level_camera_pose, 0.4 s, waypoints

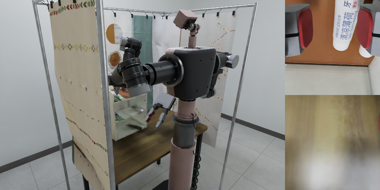R 74 684 1227, -50 75 -42, -65 -1 76, 106. L -172 440 1281, -36 84 41, -75 0 -66, 50. Camera 805, 0 34 94, 100 0 0
R519671557450575458435499576106 L457610570464584541425500434050

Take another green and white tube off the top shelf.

L455613572465585539426500433050
